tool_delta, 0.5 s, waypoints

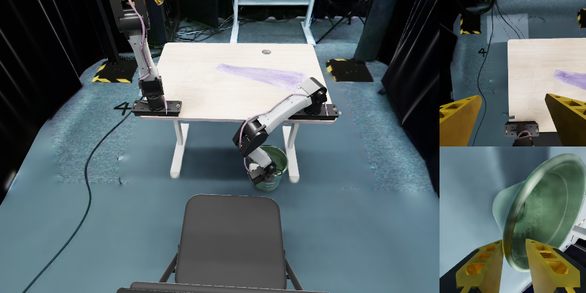R 227 1184 837, 8 87 49, 20 -50 85, 32. L -301 429 1137, 4 88 47, 100 -1 -5, 94. Camera 1383, -2 75 66, 100 2 0

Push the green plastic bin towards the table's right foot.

R484482408503499494562 L500500500
